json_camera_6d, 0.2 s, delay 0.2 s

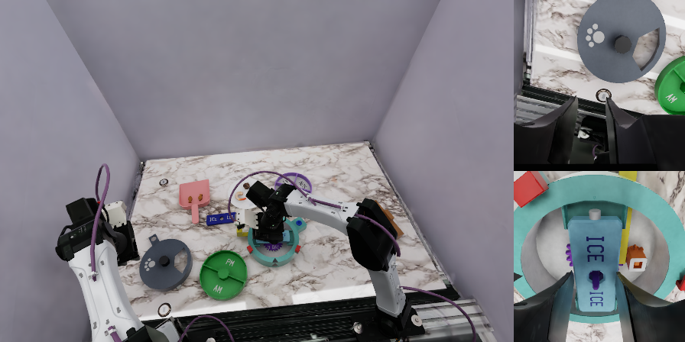R 52 228 882, -24 63 74, -4 -77 64, 44. L -354 239 697, -14 30 94, 93 -29 23, 29. Camera 882, -2 -65 -76
{"right": {"position": [0.052, 0.228, 0.882], "rotation": [-0.970, -0.124, -0.211, -0.041, -0.768, 0.639], "gripper": 0.044}, "left": {"position": [-0.354, 0.239, 0.697], "rotation": [-0.341, -0.910, 0.238, 0.930, -0.289, 0.226], "gripper": 0.029}}

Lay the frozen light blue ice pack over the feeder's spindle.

{"right": {"position": [0.052, 0.232, 0.887], "rotation": [-0.972, -0.121, -0.203, -0.040, -0.762, 0.647], "gripper": 0.031}, "left": {"position": [-0.354, 0.239, 0.697], "rotation": [-0.339, -0.910, 0.237, 0.931, -0.288, 0.226], "gripper": 0.030}}
